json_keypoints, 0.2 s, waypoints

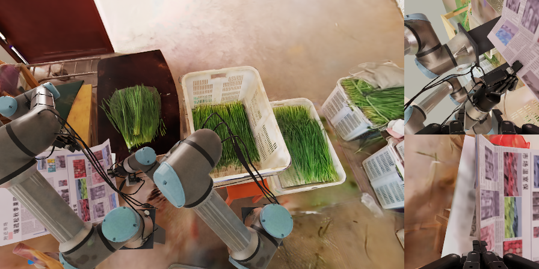R 252 422 159, -4 69 -72, -27 69 67, 3. L 327 548 320, -49 -86 -17, 49 -11 -86, 37. Camera -97 8 1248, 47 -3 -88, -2 -100 2
{"right": {"points": [256.9, 339.7, 245.8, 255.6, 414.5, 151.3, 249.4, 430.1, 166.3]}, "left": {"points": [385.5, 651.2, 340.1, 341.4, 545.1, 295.1, 313.1, 551.4, 344.6]}}

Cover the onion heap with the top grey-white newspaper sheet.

{"right": {"points": [256.8, 339.6, 245.7, 255.2, 415.4, 152.1, 249.7, 429.2, 165.5]}, "left": {"points": [240.8, 702.0, 385.6, 228.5, 598.3, 319.8, 204.2, 585.1, 370.5]}}
